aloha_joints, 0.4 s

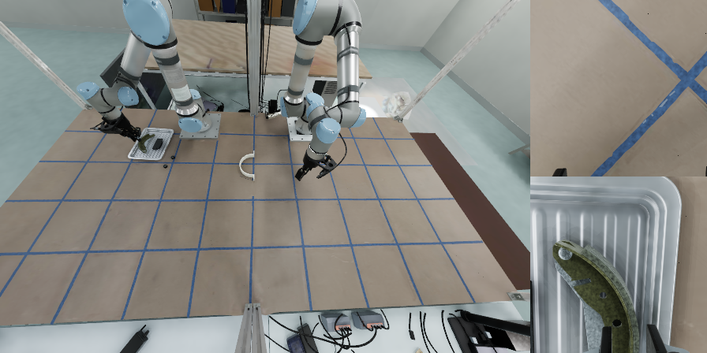R joints 9 -92 138 -135 -89 -80, 183 -704 60, 0 0 -100, -2 -100 0, 26. L joints -88 -94 -118 -58 90 -41, 467 258 133, 0 0 -100, 68 -73 0, 88. Camera 866 9 805, -50 7 -86, 3 100 6
[-1.536, -1.636, -2.064, -1.007, 1.571, -0.718, 0.99, 0.153, -1.610, 2.404, -2.363, -1.558, -1.403, 0.29]

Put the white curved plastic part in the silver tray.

[-1.536, -1.637, -2.064, -1.007, 1.571, -0.718, 1.00, 0.489, -1.586, 2.378, -2.366, -1.559, -1.076, 0.29]
